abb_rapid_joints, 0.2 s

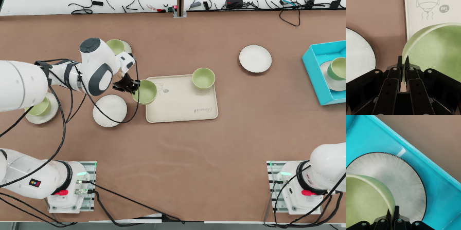R joints -21 24 -18 -118 31 139 -17, 483 -862 93, 16 15 -97, -69 -69 -22, 6. L joints -19 -2 -17 -146 -18 148 -20, 376 230 158, -1 -18 -98, -1 -98 19, 6. Camera -39 22 1038, 32 2 -95, 0 -100 -2
T_ROB_R: MoveAbsJ [-21.5,24.0,-17.9,-118.4,31.4,138.8,-17.2], vmax, fine, tool0;
T_ROB_R: g_MoveTo 5.8;
T_ROB_L: MoveAbsJ [-18.6,-2.4,-16.5,-145.9,-18.2,148.5,-20.1], vmax, fine, tool0;
T_ROB_L: g_MoveTo 5.8;

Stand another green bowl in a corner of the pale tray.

T_ROB_R: MoveAbsJ [-19.8,21.6,-19.9,-118.7,27.4,137.1,-13.9], vmax, fine, tool0;
T_ROB_R: g_MoveTo 0.0;
T_ROB_L: MoveAbsJ [-20.0,2.9,-18.1,-140.1,-14.6,148.9,-26.5], vmax, fine, tool0;
T_ROB_L: g_MoveTo 0.0;
